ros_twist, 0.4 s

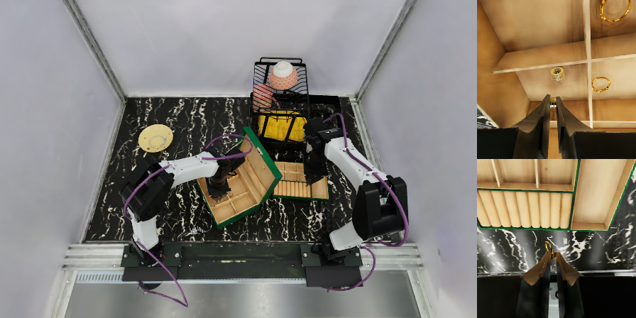R 238 -248 106, 10 0 -99, -5 -100 -1, 7. L 208 87 30, 10 14 -98, 26 -96 -11, 6. Camera -167 -3 955, 51 1 -86, 0 -100 -1

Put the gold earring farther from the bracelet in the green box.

right_twist: {linear: {x: -0.078, y: 0.055, z: 0.068}, angular: {x: 0.10, y: -0.31, z: 0.02}}
right_gripper: {position: 0.000}
left_twist: {linear: {x: -0.002, y: 0.000, z: 0.004}, angular: {x: -0.01, y: 0.00, z: -0.01}}
left_gripper: {position: 0.022}
